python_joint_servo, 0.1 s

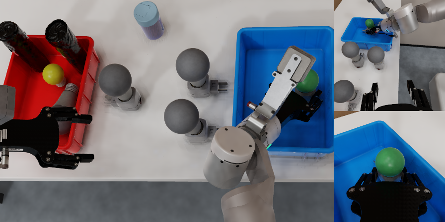R joints 39 5 -31 -51 50 10 -56, 643 -278 39, 65 -49 -58, -59 -80 1, 45. L joints -66 46 73 -74 -47 14 -54, 505 67 205, 12 -81 -57, -99 -14 0, 56. Camera 290 -214 870, 35 21 -91, 4 -98 -21
right.servo_j([0.676, 0.079, -0.542, -0.885, 0.866, 0.178, -0.972])
right.gripper.move(0.045)
left.servo_j([-1.154, 0.795, 1.279, -1.298, -0.816, 0.240, -0.949])
left.gripper.move(0.056)

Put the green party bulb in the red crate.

right.servo_j([0.668, 0.102, -0.530, -0.997, 0.882, 0.248, -1.030])
right.gripper.move(0.000)
